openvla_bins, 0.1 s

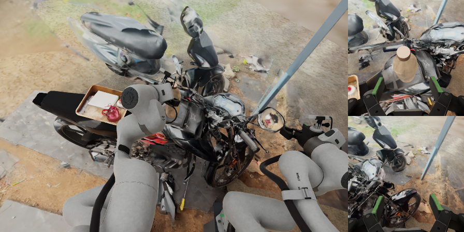R 531 41 879, 3 -42 91, 100 1 -3, 91. L -23 -97 931, 34 -12 93, 83 50 -24, 91. Camera 1950, 2 -54 -84

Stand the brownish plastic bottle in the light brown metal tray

128 128 128 128 128 128 255 130 127 134 128 128 128 254
